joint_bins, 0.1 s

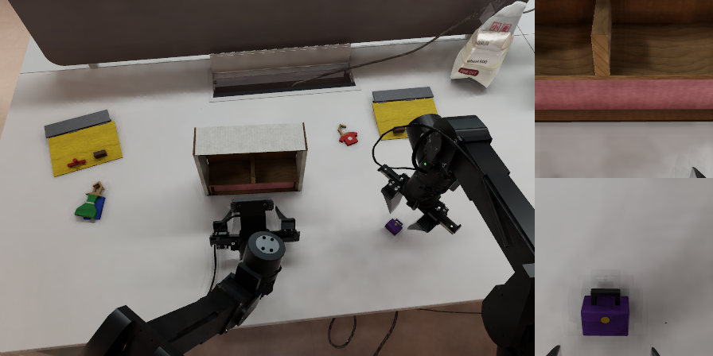R joints 1 135 123 -80 -4 56, 448 -280 52, -6 6 -100, -82 -57 1, 42. L joints -39 133 75 33 -36 -14, 494 12 26, 93 -3 -38, -3 -100 -1, 87. Camera 155 7 756, 50 -3 -87, -8 -100 0

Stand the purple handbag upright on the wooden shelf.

128 128 124 132 128 129 120 128 128 128 128 128 128 254
